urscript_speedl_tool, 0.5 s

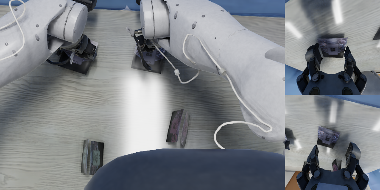R 41 979 291, -4 100 7, 99 3 13, 92. L -162 995 282, 0 100 1, 95 0 -32, 74. Camera 1030, 0 99 17, 100 0 0

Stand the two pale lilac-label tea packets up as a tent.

speedl(in_tool([-0.014, -0.030, 0.012, -0.07, -0.12, 0.60]), a=5) # right
rq_move(58) # right
speedl(in_tool([-0.004, -0.014, 0.003, 0.01, 0.00, -0.03]), a=5) # left
rq_move(121) # left
